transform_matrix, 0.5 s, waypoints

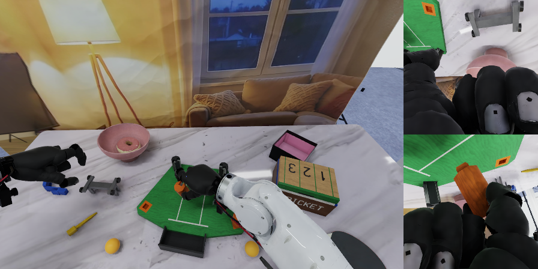R 458 55 111, -6 62 -78, -97 -23 -11, 29, tips -57 -110 191, -45 -149 201, -50 -116 104, -25 -109 113, -14 -106 107. L 449 336 209, 6 -58 -81, 99 17 -4, 43, tips -28 111 211, -14 155 213, -23 116 122, -2 110 119, 11 106 111. Camera 164 -9 619, 72 1 -69, 0 -100 -2
right matrix: 0.248 -0.967 -0.064 0.458 -0.750 -0.234 0.619 0.055 -0.613 -0.106 -0.783 0.111; gripper: 0.029; thumb: -0.057 -0.110 0.191; index: -0.045 -0.149 0.201; middle: -0.050 -0.116 0.104; ring: -0.025 -0.109 0.113; little: -0.014 -0.106 0.107
left matrix: -0.159 0.985 0.064 0.449 0.796 0.166 -0.582 0.336 -0.584 -0.042 -0.811 0.209; gripper: 0.043; thumb: -0.028 0.111 0.211; index: -0.014 0.155 0.213; middle: -0.023 0.116 0.122; ring: -0.002 0.110 0.119; little: 0.011 0.106 0.111

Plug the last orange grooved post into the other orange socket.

right matrix: 0.178 -0.970 -0.165 0.448 -0.638 -0.241 0.731 0.154 -0.749 -0.025 -0.662 0.097; gripper: 0.000
left matrix: -0.158 0.985 0.064 0.449 0.797 0.165 -0.581 0.336 -0.583 -0.041 -0.811 0.209; gripper: 0.045; thumb: -0.028 0.112 0.211
